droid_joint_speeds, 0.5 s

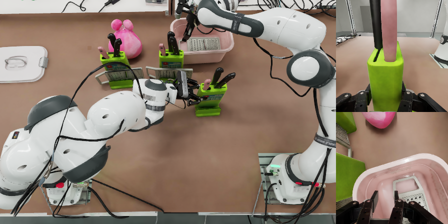R joints 7 61 47 -57 -28 114 -34, 665 -61 165, -4 27 -96, 96 -24 -11, 33. L joints 89 -41 -143 -114 -142 127 140, 352 -141 136, 8 -94 -34, -100 -7 -2, 49. Camera -45 29 1035, 32 1 -95, -1 -100 -1

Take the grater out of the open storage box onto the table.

[0.01, 0.12, -0.05, -0.02, -0.04, 0.14, -0.02, 0.62, 0.00, 0.00, 0.00, 0.00, 0.00, 0.00, 0.00, 0.89]
